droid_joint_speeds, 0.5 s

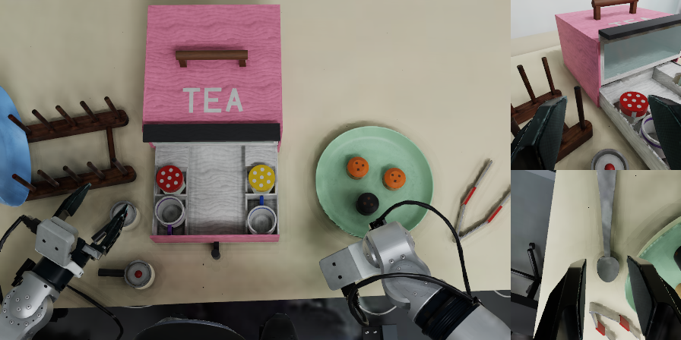R joints -44 -91 52 -32 -12 23 73, 208 -242 54, 6 -15 -99, 92 40 0, 29. L joints 27 68 3 -36 -54 -10 -1, 265 169 130, 87 -46 -18, -47 -88 -1, 58. Camera 93 -53 930, 27 1 -96, 4 -100 0

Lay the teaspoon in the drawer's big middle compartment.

[0.11, 0.15, 0.12, 0.20, -0.15, -0.13, -0.18, 0.67, 0.00, 0.00, 0.00, 0.00, 0.00, 0.00, 0.00, 0.32]
